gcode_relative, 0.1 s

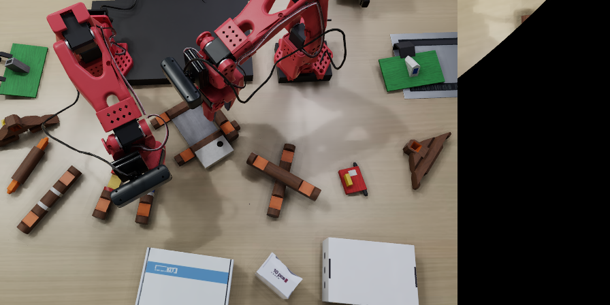R 197 -88 16, -1 -2 -100, -22 -98 2, 19. L 103 29 52, -1 3 -100, -57 82 3, 29. Camera 408 37 641, -36 1 -93, 4 100 -1

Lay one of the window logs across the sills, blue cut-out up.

T1 G91 G1 X-1.9 Y0.4 Z4.6 A0.3 B-0.7 C0.0 S6.0
T2 G91 G1 X9.2 Y5.5 Z2.1 A-0.4 B-0.2 C1.9 S29.5
